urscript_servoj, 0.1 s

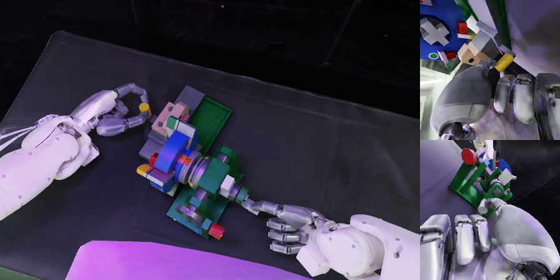R joints 88 -49 -39 97 22 1 -9, 366 -44 65, 2 100 -1, -1 1 100, 16, tips -41 -82 196, -39 -105 197, -21 -75 99, -2 -79 92, 15 -87 82. L joints 38 -50 32 69 -72 -12 17, 534 241 71, 34 -80 -50, 92 39 0, 21, tips -44 82 196, -43 112 197, -20 75 102, 0 77 96, 19 83 84. Camera 187 3 796, 38 9 -92, 24 -97 0
servoj([1.5378, -0.8530, -0.6815, 1.7009, 0.3906, 0.0234, -0.1628]) # right
rq_move(212) # right
set_thumb([-0.041, -0.082, 0.196]) # right
set_index([-0.039, -0.105, 0.197]) # right
set_middle([-0.021, -0.075, 0.099]) # right
set_ring([-0.002, -0.079, 0.092]) # right
set_little([0.015, -0.087, 0.082]) # right
servoj([0.6590, -0.8690, 0.5666, 1.1976, -1.2651, -0.2145, 0.2893]) # left
rq_move(199) # left
set_thumb([-0.044, 0.082, 0.196]) # left
set_index([-0.043, 0.112, 0.197]) # left
set_middle([-0.020, 0.075, 0.102]) # left
set_ring([0.000, 0.077, 0.096]) # left
set_little([0.019, 0.083, 0.084]) # left

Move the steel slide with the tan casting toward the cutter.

rq_move(255) # right
servoj([0.6485, -0.8810, 0.5678, 1.2135, -1.2619, -0.2206, 0.2891]) # left
rq_move(255) # left
set_ring([0.000, 0.077, 0.095]) # left
